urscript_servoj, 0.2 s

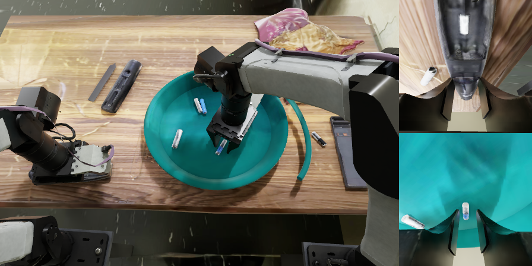R joints 42 121 87 -57 0 70, 254 -34 25, -2 -2 -100, -47 -88 2, 30. L joints 5 75 32 -47 0 88, 166 359 19, -1 0 -100, -99 -11 1, 40. Camera 7 -1 599, 43 5 -90, 5 -100 -2
servoj([0.7408, 2.1124, 1.5098, -0.9947, -0.0011, 1.2299]) # right
rq_move(166) # right
servoj([0.0834, 1.3147, 0.5568, -0.8220, 0.0008, 1.5441]) # left
rq_move(138) # left

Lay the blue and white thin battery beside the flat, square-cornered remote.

servoj([0.7466, 2.1173, 1.5004, -0.9659, -0.0050, 1.2334]) # right
rq_move(165) # right
servoj([0.0838, 1.3235, 0.5481, -0.7973, 0.0038, 1.5425]) # left
rq_move(255) # left
